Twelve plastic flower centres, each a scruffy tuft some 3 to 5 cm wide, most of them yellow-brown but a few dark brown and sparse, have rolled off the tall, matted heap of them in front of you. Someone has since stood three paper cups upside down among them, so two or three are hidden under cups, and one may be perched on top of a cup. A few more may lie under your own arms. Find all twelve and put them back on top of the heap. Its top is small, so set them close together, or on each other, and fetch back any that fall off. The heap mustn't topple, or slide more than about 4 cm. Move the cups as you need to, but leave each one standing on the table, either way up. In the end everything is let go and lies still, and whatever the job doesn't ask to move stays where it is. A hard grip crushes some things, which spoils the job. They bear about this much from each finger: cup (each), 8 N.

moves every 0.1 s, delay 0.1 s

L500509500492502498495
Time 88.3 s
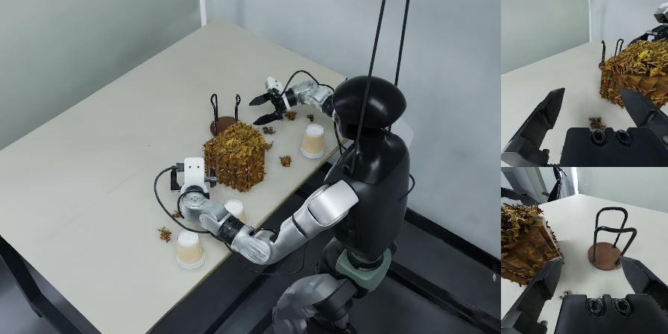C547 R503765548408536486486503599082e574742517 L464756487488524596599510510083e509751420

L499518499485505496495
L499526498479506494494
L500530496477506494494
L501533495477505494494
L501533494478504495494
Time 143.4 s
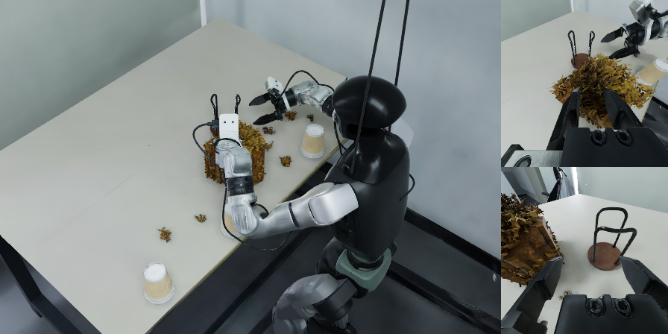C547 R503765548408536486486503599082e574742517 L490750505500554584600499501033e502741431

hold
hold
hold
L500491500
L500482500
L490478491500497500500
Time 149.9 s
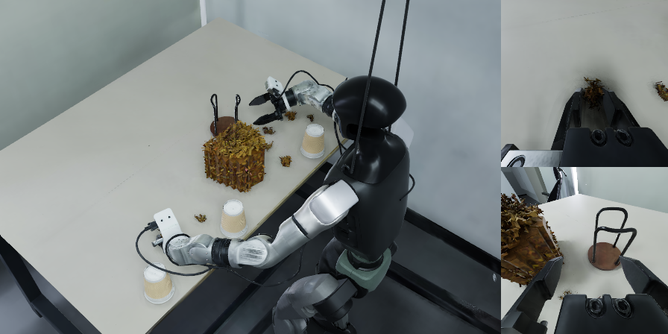C547 R503765548408536486486503599082e574742517 L445788455459559569586500551027e507747414

L502503500500500499494
L502503499500500499494
L502503499500500499495
L502503499500500499495
L501499499500500499507
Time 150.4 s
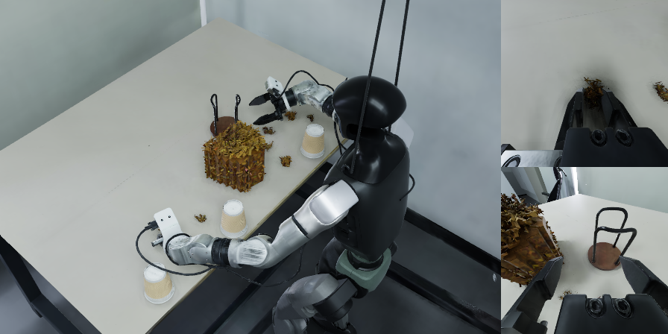C547 R503765548408536486486503599082e574742517 L445788456459559569586500551024e507747414

L501495499
L501487499
L500480499
L498469500
L494459502502499503500
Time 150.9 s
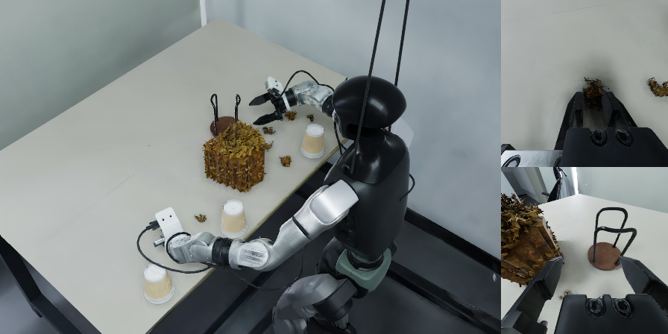C547 R503765548408536486486503599082e574742517 L447787455462563568586498551024e507747412

L493464503503499504500
L494476503503499504500
L494484503503500504500
L493485501503500504500
L493486500503499504500
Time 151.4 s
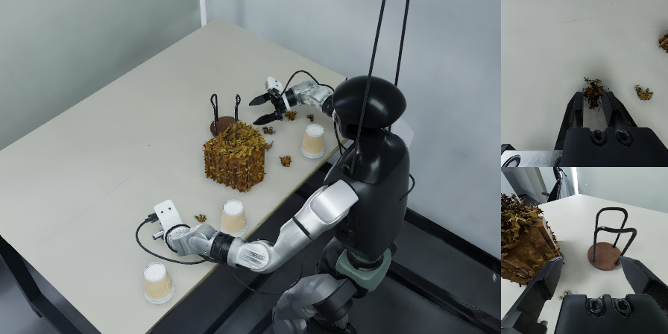C547 R503765548408536486486503599082e574742517 L447781455462563567586497551024e507745410

L492486501503499504500
L493487502502500504500
L496492501
L498497500
hold
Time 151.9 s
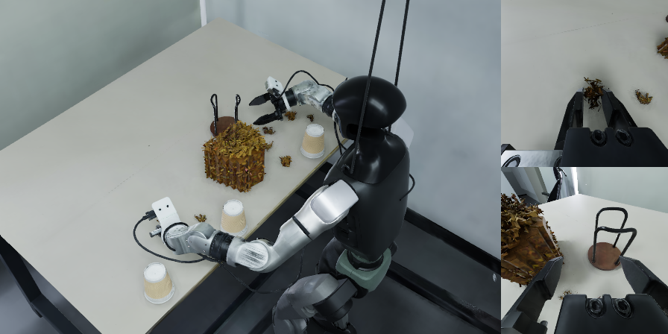C547 R503765548408536486486503599082e574742517 L445778455460561569586499551024e507744410

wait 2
L508491511501503500500
L516482521502506501500
L526471535504511502500
L531467540505513502500
L535465543505514501500
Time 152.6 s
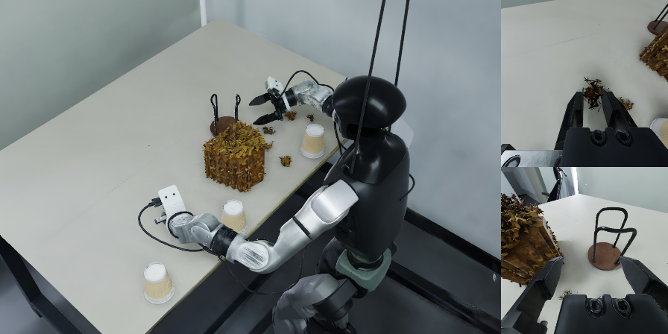C547 R503765548408536486486503599082e574742517 L451771463465558574590500544024e507744409

L536464543505514501500
L538465543504514501500
L540468542503515500500
L543470542502515499500
L543472540501514499500
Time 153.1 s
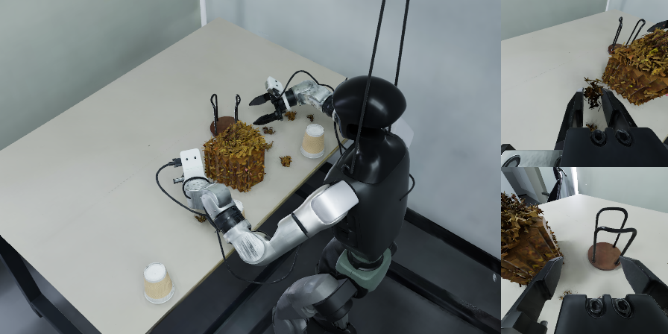C547 R503765548408536486486503599082e574742517 L465754482479551584597500524024e504742414

L540478535499511498500
L535483529498509498500
L532487526497508498500
L522494516498506498500
L523496517498506498500
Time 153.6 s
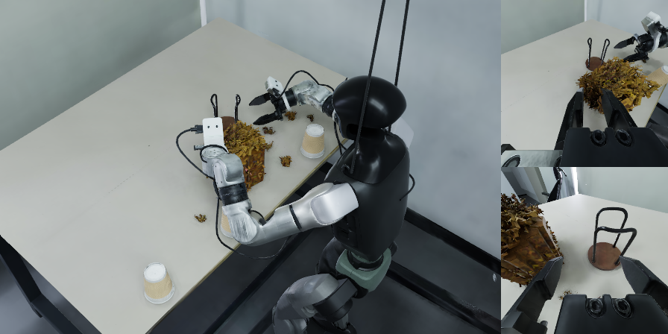C547 R503765548408536486486503599082e574742517 L480742496492550586600500509024e500738424

L526494520498506499500
L533490526497508499500
L522495517497506499500
L523504516497506499500
L525509518497506499500
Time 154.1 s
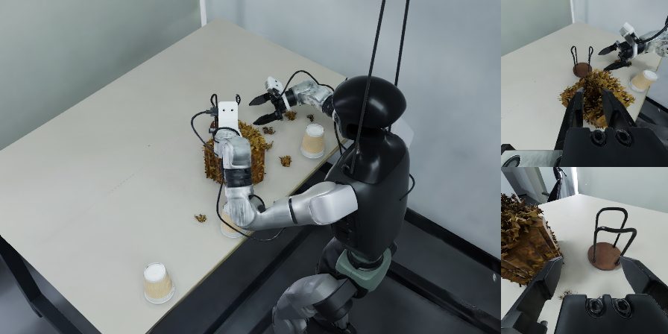C547 R503765548408536486486503599082e574742517 L490738504500551586600500500024e500736433

L530508522498507500500
L521505515499505501500
L515511510499503501500e502502503
L512514507499503501500e501504498
L515516507500504499500
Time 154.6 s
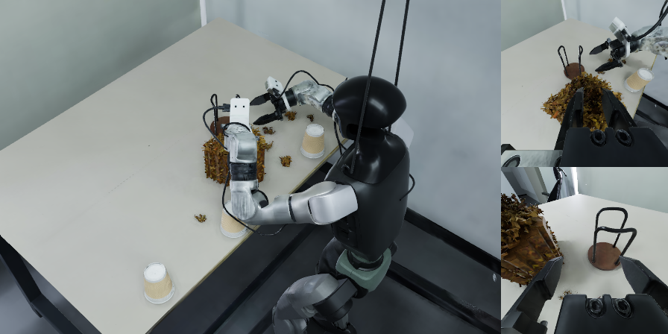C547 R503765548408536486486503599082e574742517 L498742510505553585600500494024e501737438

L512514507500503499500
L511510506500503500500
L508508505
L506509503
L505510503
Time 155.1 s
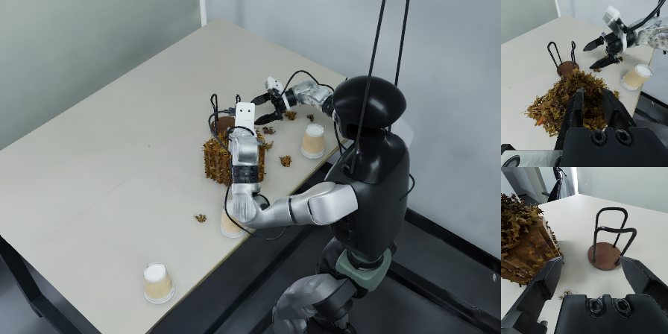C547 R503765548408536486486503599082e574742517 L501747512509553584600499490024e502740437

L505509503
L504506503
L503504502500501500514
L503503502500501500511
L503503502500500500506
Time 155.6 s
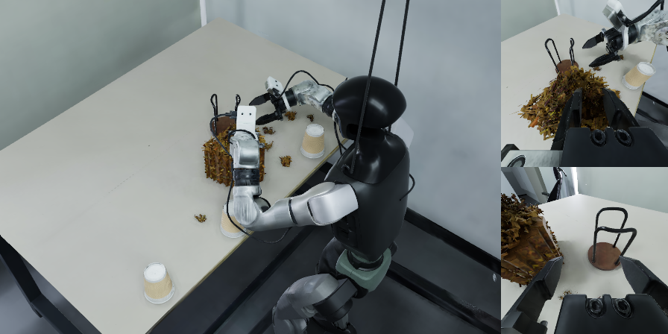C547 R503765548408536486486503599082e574742517 L502749512509553584600499490031e503741437

L502502502
L502501502
L502501501
L502501501
L502500501
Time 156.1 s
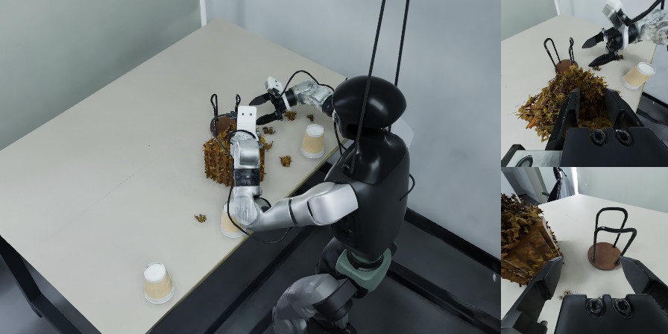C547 R503765548408536486486503599082e574742517 L502750512509553584600499490034e503742437

hold
hold
hold
hold
L500491500
L500482500
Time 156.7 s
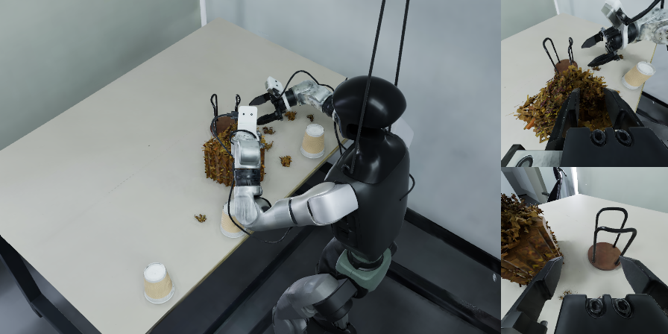C547 R503765548408536486486503599082e574742517 L503750513509553584600499490034e503741437

L491474490500501500500
L483473480
L475486471498501498506
L476497470499502498506
L475503471500503498500
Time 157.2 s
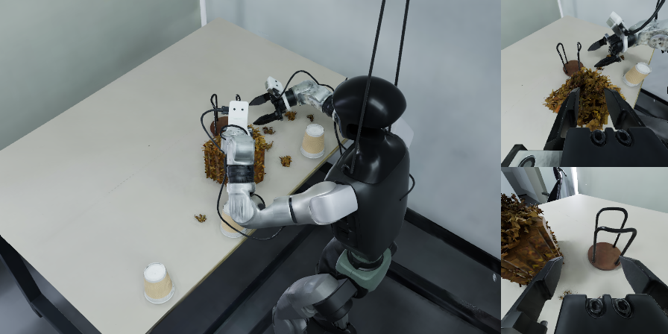C547 R503765548408536486486503599082e574742517 L496741505508554584600500490037e500735433

L483504481
L482506482500501500506
L480511478500501500506
L472514471
L481508481
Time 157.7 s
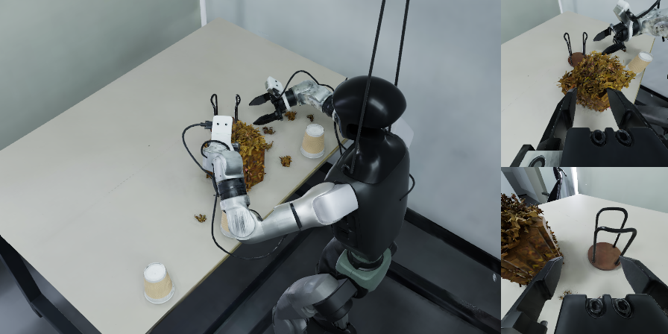C547 R503765548408536486486503599082e574742517 L487745495511555583599499488044e499733421

L481509481499501500506
L480514478498501500506
L473520471496500501500
L482514480
L482516481497500501500
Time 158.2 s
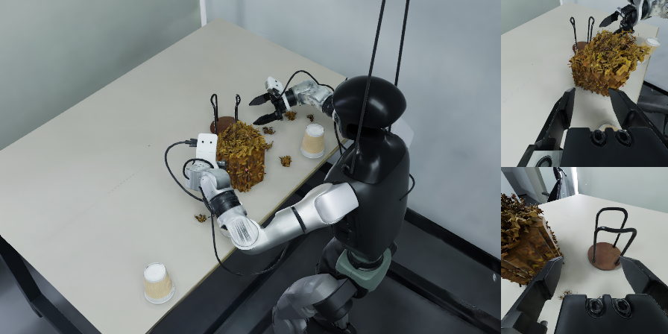C547 R503765548408536486486503599082e574742517 L478751485512557581599498486050e500733415

L482521478496500500500
L477527472495499501500
L483519480497499501500
L486521482496499501500
L488527481495499501500
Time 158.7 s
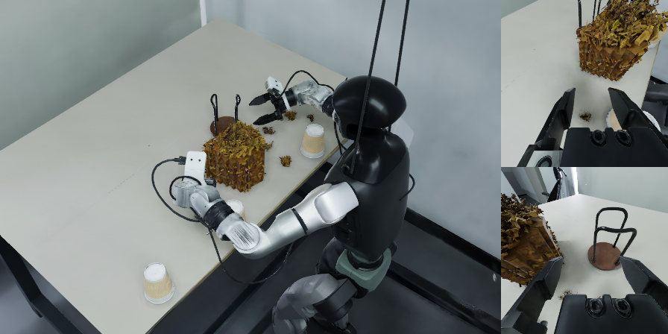C547 R503765548408536486486503599082e574742517 L472760477512561578599499486050e501735413

L487533479494499501500
L490525484496500501500
L494521488497500501500
L498521490
L500521491498499500500
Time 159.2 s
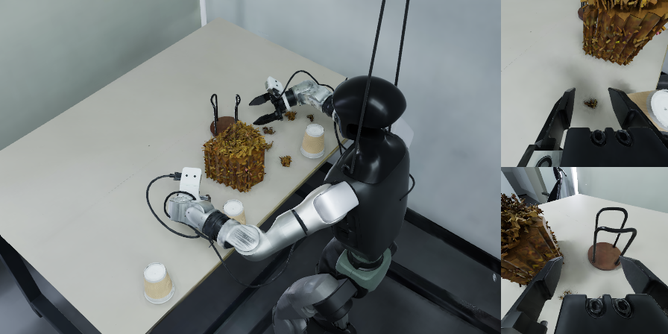C547 R503765548408536486486503599082e574742517 L469771471512566574599499485050e502737413

L499517493
L498513494
L498511495499499500500
L499511494
L499511494
